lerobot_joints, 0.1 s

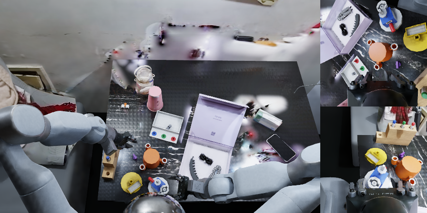R joints 40 42 -126 135 55 -6 13, 256 -44 123, 20 64 -75, 98 -12 15, 63. L joints -66 -65 141 -114 -19 -14 1, 428 109 171, 17 -46 -87, -44 76 -48, 30. Camera -31 -5 1344, 49 0 -87, 3 -100 1
{"right_j1.pos": 40.5, "right_j2.pos": 41.6, "right_j3.pos": -126.4, "right_j4.pos": 134.5, "right_j5.pos": 55.5, "right_j6.pos": -6.2, "right_j7.pos": 12.9, "right_grip.pos": 62, "left_j1.pos": -65.6, "left_j2.pos": -64.6, "left_j3.pos": 141.1, "left_j4.pos": -113.8, "left_j5.pos": -19.0, "left_j6.pos": -13.7, "left_j7.pos": 1.0, "left_grip.pos": 30}

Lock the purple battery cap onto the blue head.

{"right_j1.pos": 31.7, "right_j2.pos": 36.4, "right_j3.pos": -127.9, "right_j4.pos": 133.4, "right_j5.pos": 50.0, "right_j6.pos": 0.8, "right_j7.pos": 20.4, "right_grip.pos": 74, "left_j1.pos": -61.2, "left_j2.pos": -71.3, "left_j3.pos": 137.3, "left_j4.pos": -110.9, "left_j5.pos": -25.6, "left_j6.pos": -10.0, "left_j7.pos": 9.2, "left_grip.pos": 29}
